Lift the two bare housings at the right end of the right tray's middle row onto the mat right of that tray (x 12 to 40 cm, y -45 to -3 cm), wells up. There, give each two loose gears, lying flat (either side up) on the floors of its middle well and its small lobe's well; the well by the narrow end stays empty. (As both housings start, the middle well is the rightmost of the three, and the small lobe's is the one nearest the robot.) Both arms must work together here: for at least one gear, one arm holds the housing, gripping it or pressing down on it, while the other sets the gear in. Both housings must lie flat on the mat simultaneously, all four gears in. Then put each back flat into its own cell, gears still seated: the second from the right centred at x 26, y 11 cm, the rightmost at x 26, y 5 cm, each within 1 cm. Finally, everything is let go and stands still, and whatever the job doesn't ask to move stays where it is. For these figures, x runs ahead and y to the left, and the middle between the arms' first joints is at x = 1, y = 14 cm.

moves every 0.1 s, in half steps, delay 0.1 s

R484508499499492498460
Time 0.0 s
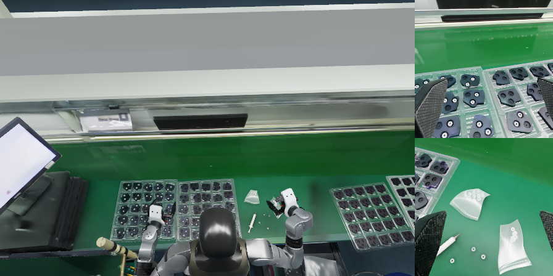C556 R574759344463559571590506543083e581756283 L452759340519528594598495481082e442748250

R467518502497486495460
R444528500495474491470
R430534501494468489489
R441530499495474491500
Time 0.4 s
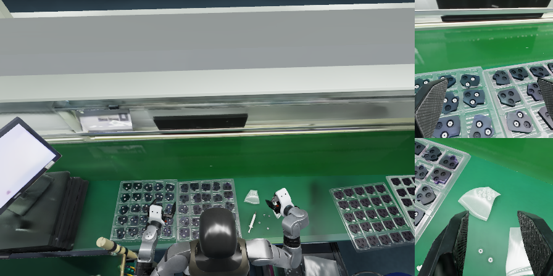C556 R566763344456563564584505553040e580757283 L452759340519528594598495481082e442748250

R439530500495472491500e502498499
R433534501495470491500e504496503
R436532498496470493500
R434532499496470493500
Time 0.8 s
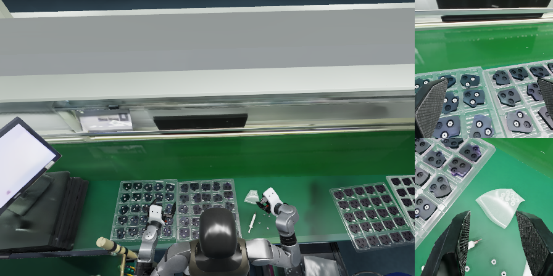C556 R557768344450566556576503565039e580757284 L452759340519528594598495481082e442748250

R430534501495468491500
R436532500495472491500
R437534497495472491500
R433536497494470489500
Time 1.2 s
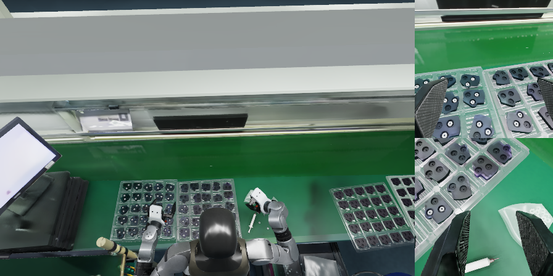C556 R545773344444570544564502577039e579757288 L452759340519528594598495481082e442748250

R441532499495472491500
R445534499494472489500
R450534499495474491500
R455528501497476490500
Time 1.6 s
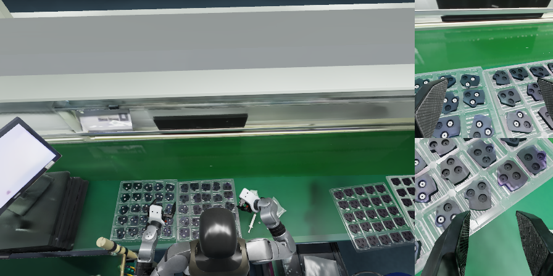C556 R534779344441574532549502587039e577758294 L452759340519528594598495481082e442748250

R469530501497484495500
R476528501500492496500
R481526503501496497500
R488514504
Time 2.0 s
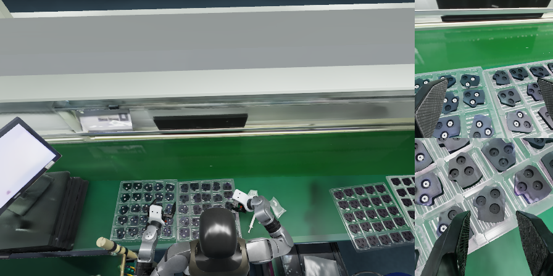C556 R529784343441577524541503591039e575758297 L452759340519528594598495481082e442748250

R496510505
R498510505
R497512504
R497510504
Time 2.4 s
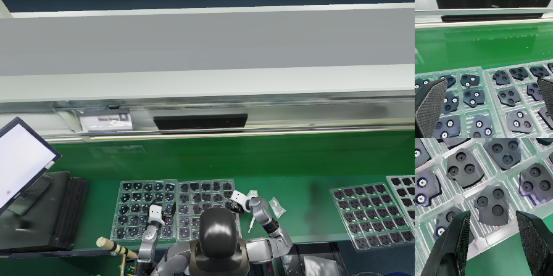C556 R528787343441577524541503591039e574759297 L452759340519528594598495481082e442748250

R497510504
R498510505
R497510504
R497504504
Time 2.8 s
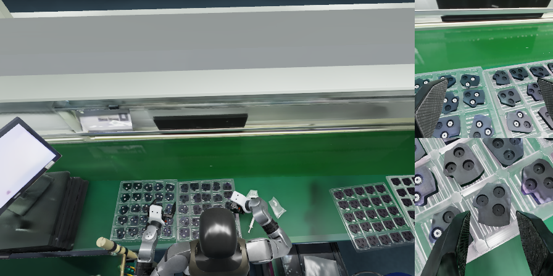C556 R528790343441577524541503591039e574760296 L452759340519528594598495481082e442748250

R497500504
R497496504
R497496504
R497496504
R497496504
R499496503
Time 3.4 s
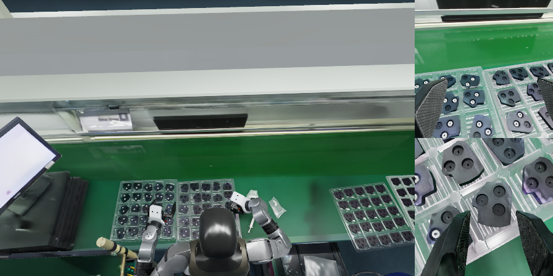C556 R528790343441577524541503591039e574760295 L452759340519528594598495481082e442748250

R499496503
hold
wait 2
R502510504501502502500
R505522504501504502500
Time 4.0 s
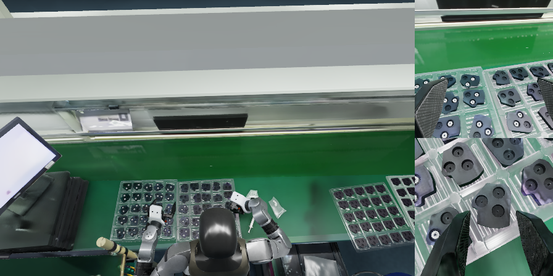C556 R527790344441577524540502591039e574761295 L452759340519528594598495481082e442748250

R506528503
R505524502
R502516499
R501510497
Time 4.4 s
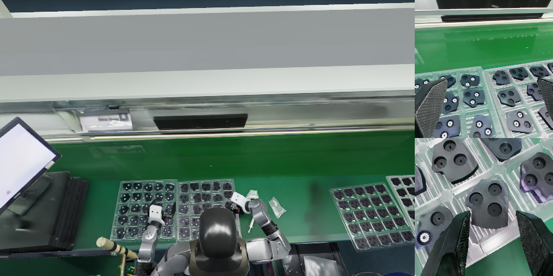C556 R528793345441576527542501591039e573762293 L452759340519528594598495481082e442748250

R500506496497500499495
R502506495497500499495
R500506496
R500506496
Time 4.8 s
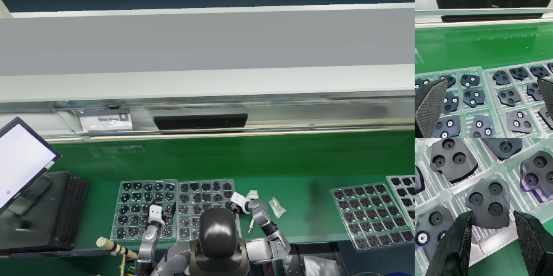C556 R528794345441576526542501591035e573762293 L452759340519528594598495481082e442748250

R501504497
hold
hold
R501504497
R501504497500502500489
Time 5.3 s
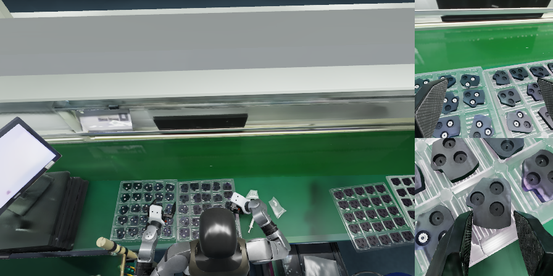C556 R528794344441576526542502591035e573762293 L452759340519528594598495481082e442748250

R502504499500502500489
R502502499500502500492
R502502499497500499492
R502502499497500499492
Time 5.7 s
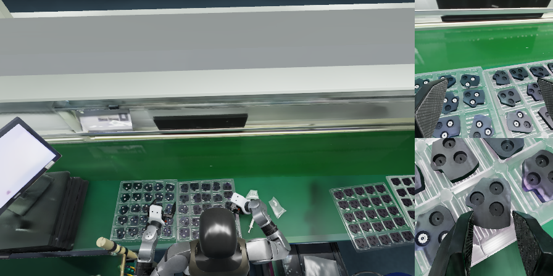C556 R528794344441576527542501591033e573762293 L452759340519528594598495481082e442748250

R502492499
R502480499
R504458498
R506440499
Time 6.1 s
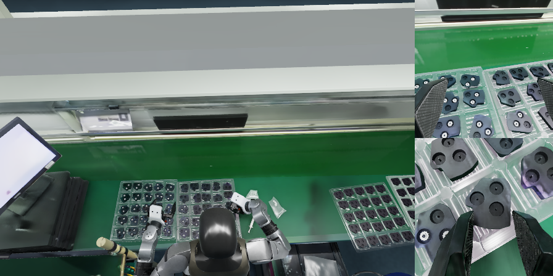C556 R529793344442577525543503590033e574761293 L452759340519528594598495481082e442748250

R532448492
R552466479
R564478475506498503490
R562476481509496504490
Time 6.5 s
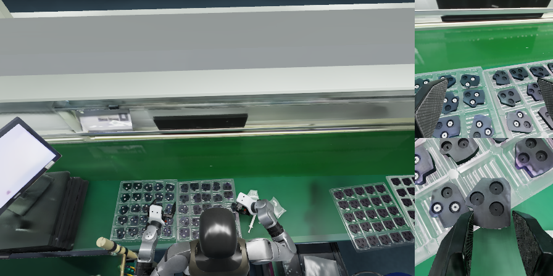C556 R536788340443579525545504589033e578758290 L452759340519528594598495481082e442748250

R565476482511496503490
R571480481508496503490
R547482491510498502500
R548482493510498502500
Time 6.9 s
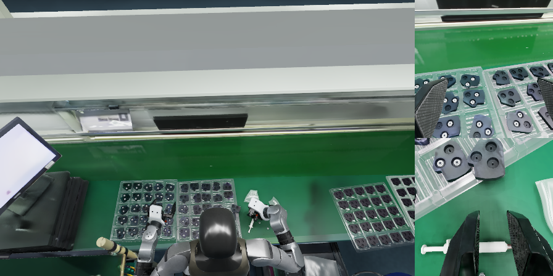C556 R550787335443578526545504589022e581754280 L452759340519528594598495481082e442748250

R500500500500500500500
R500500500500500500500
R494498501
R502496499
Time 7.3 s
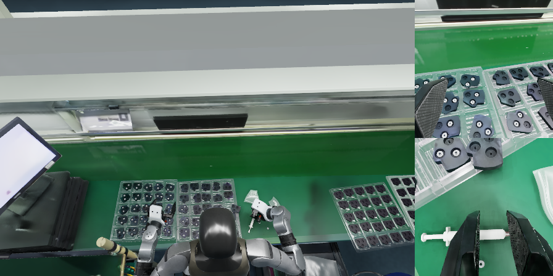C556 R551788334442578525545505589022e582754278 L452759340519528594598495481082e442748250

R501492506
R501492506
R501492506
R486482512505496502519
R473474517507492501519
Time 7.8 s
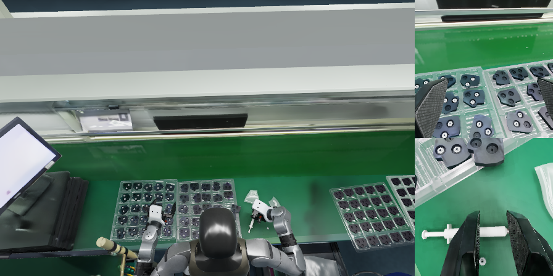C556 R551787334442577526545504589030e582754279 L452759340519528594598495481082e442748250

R457480521504488500511
R450492517501488502500
R456502514500490500500
R464504510500492500500
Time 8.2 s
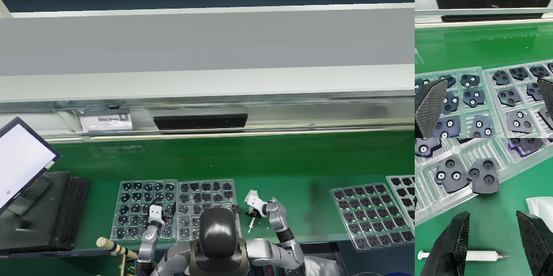C556 R544784338440576525540501592040e582754284 L452759340519528594598495481082e442748250

R468504508500492500500
R479502507
R482506505
R487508505500496500500
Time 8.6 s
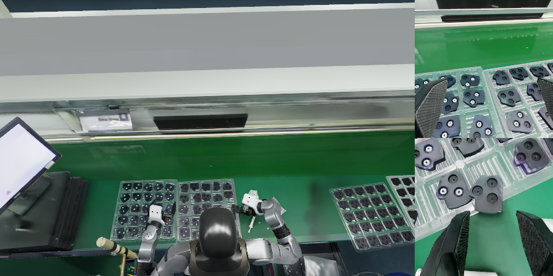C556 R539784340439576523536501593040e580755288 L452759340519528594598495481082e442748250

R487508505
R489508506
R488506507503496501500
R488506507
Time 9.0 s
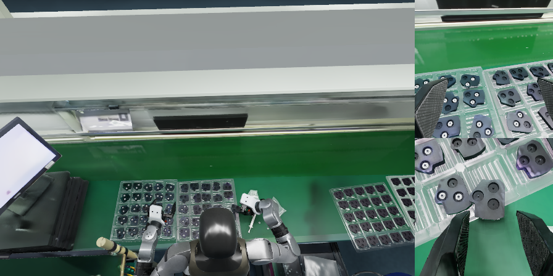C556 R537786340439576522535501594040e580756289 L452759340519528594598495481082e442748250

R489504506
R493502504
R496500502
R496498502
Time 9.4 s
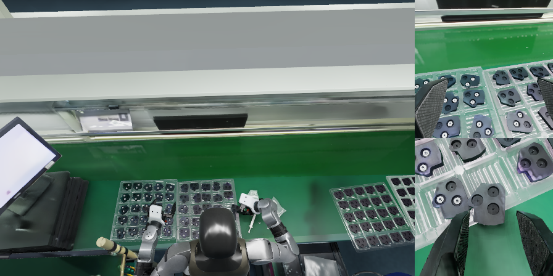C556 R536787341438576521534501594040e579757290 L452759340519528594598495481082e442748250

R496498502
R496498502
hold
hold
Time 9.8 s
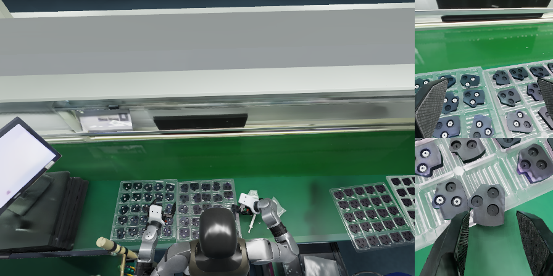C556 R536786341438576522534501594040e579757290 L452759340519528594598495481082e442748250

hold
R500510500
R499520498499498498500
R501526497
R501528497
R501524497
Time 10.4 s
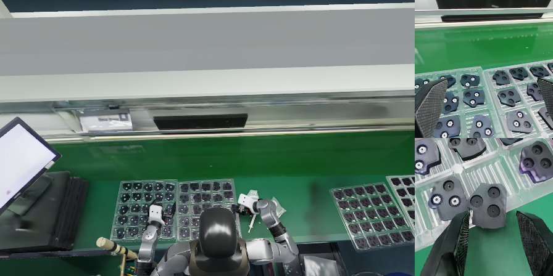C556 R535790341439576521533500594040e578757290 L452759340519528594598495481082e442748250

R504522498
R504514498
R502508499
R501504497
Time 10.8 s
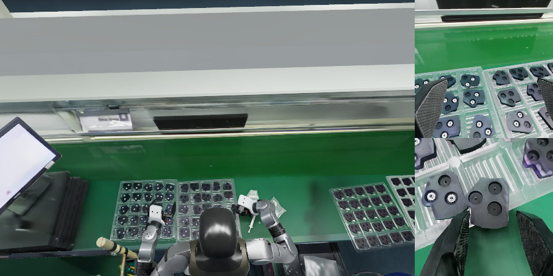C556 R535792341439576521533500594040e578758289 L452759340519528594598495481082e442748250

R501504497
R501502497498502501484
R501502497498502501484
R502502499498502501491
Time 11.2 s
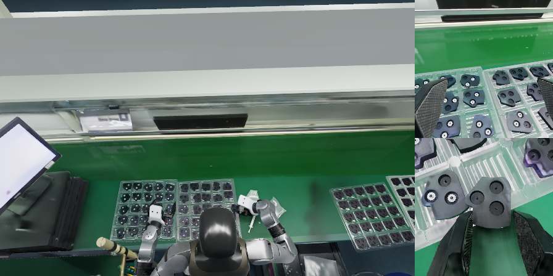C556 R535792341439576521533500594034e578758289 L452759340519528594598495481082e442748250

R502502499498500501492
R502502499497500499492
R502502499499502498492
R502490499
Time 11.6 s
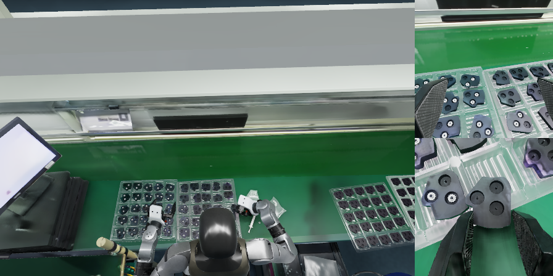C556 R535792341438576521533500594033e578758289 L452759340519528594598495481082e442748250

R501478497
R511462494
R520448494
R543462484502500504490
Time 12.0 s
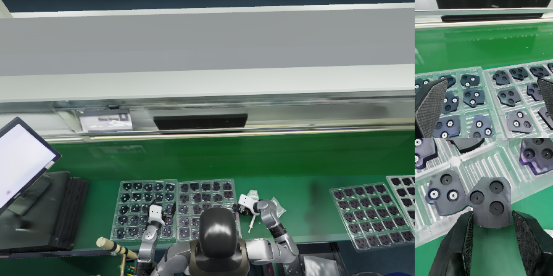C556 R537789341440577522535500594033e579757288 L452759340519528594598495481082e442748250

R559478475502502504490
R572488473
R547484491507500501490
R549486490507500501490
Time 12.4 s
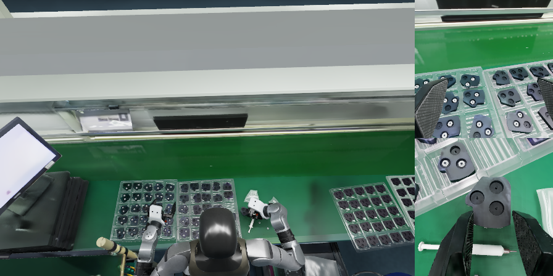C556 R548787335440577522537502593033e582753281 L452759340519528594598495481082e442748250

R560488484505502502490
R577492475
R554488487e514470475
R554488487506502499490e515466476
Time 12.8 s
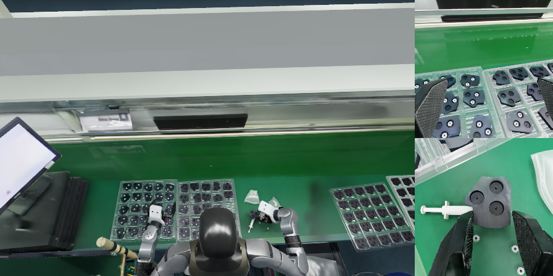C556 R558787331440577523539502592033e583751275 L452759340519528594598495481082e442748250

R560490482
R572492478505504502490
R553490485
R557490484504502500490e511472490
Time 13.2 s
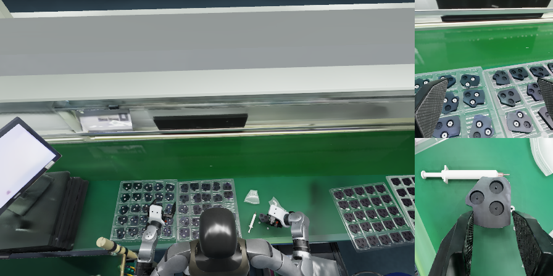C556 R569786327441577525541501591033e585746271 L452759340519528594598495481082e442748250

R563492478e512468493
R573492475504504503490
R548492488506504503490
R540502490
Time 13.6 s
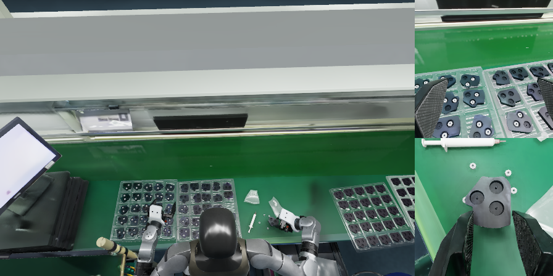C556 R581786323442577527544502590033e586742270 L452759340519528594598495481082e442748250

R536508490e507486510
R531510490e510480511
R516518492
R505522497
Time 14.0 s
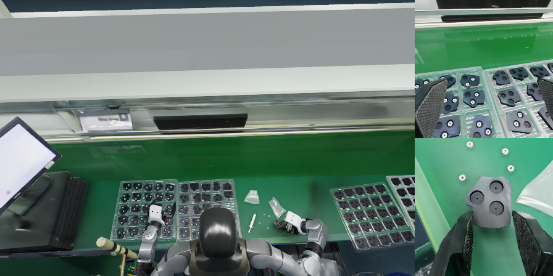C556 R585788321441576527543501590033e587741272 L452759340519528594598495481082e442748250

R503524501
R504516498
R504514498e505488506
R503512496e505486506
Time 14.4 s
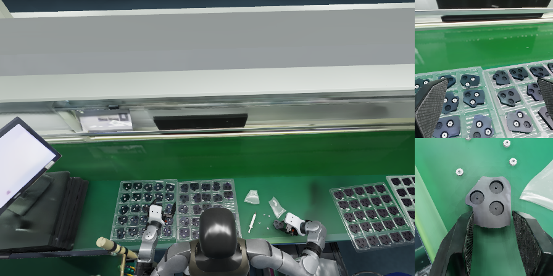C556 R585792321441576528543501590033e587743273 L452759340519528594598495481082e442748250

R502512499
R502512499
R503510501
R504512498
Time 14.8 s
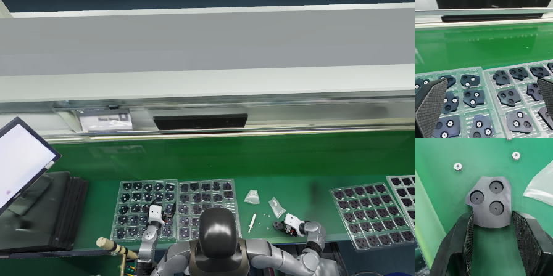C556 R585794321441576528543501590033e587742275 L452759340519528594598495481082e442748250

R504508498
R504504498e504490503
R502504495e504488500
R502504495
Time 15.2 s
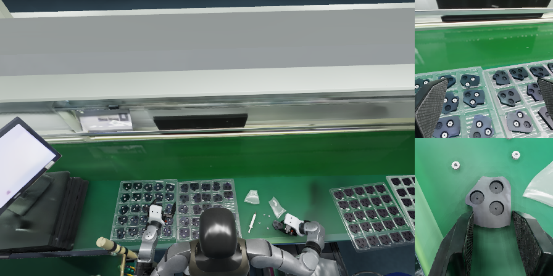C556 R585795322441576527542500591033e587743275 L452759340519528594598495481082e442748250

R503502496
R503504496
R502504495
R502504495
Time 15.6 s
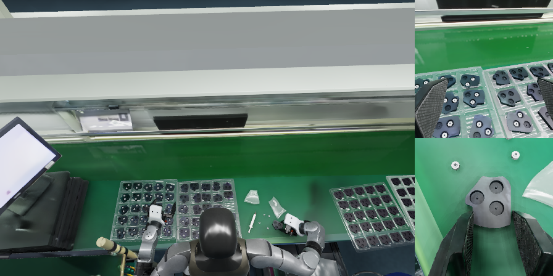C556 R585795322441576528542499591033e588742276 L452759340519528594598495481082e442748250

R503502496
R503502496
R503502496
R503504496
R503504496
R500502496
R500502496497502499514
R501502497497502499506
R503502496
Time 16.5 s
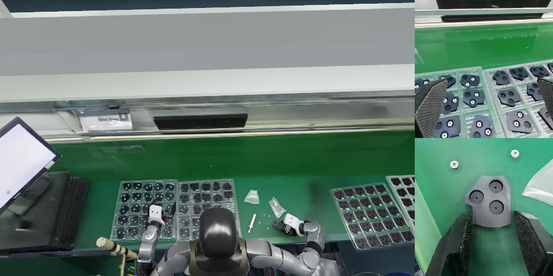C556 R585795321441576528543500590038e588742275 L452759340519528594598495481082e442748250

hold
hold
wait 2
R500488500
R500476500
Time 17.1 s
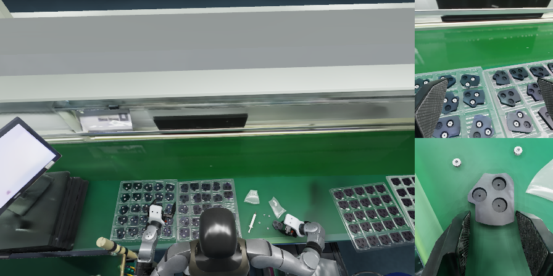C556 R586796321441576527543501590039e588741275 L452759340519528594598495481082e442748250

R496458505
R491444514505502502500
R463454524506494503500
R436468534506486503500
